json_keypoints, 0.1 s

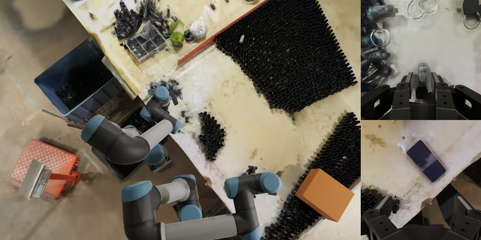R 324 -190 306, -2 -1 -100, -65 -76 2, 85. L 208 419 29, 0 0 -100, -19 -98 0, 26. Camera 65 11 1457, 13 20 -97, 85 -53 0
{"right": {"points": [326.0, -188.4, 426.1, 357.8, -149.5, 305.2, 290.1, -229.6, 307.1]}, "left": {"points": [207.6, 418.7, 148.7, 203.2, 396.2, 28.7, 212.0, 441.3, 28.7]}}

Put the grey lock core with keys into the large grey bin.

{"left": {"points": [207.7, 418.5, 143.7, 205.7, 408.7, 23.7, 209.7, 428.4, 23.7]}}
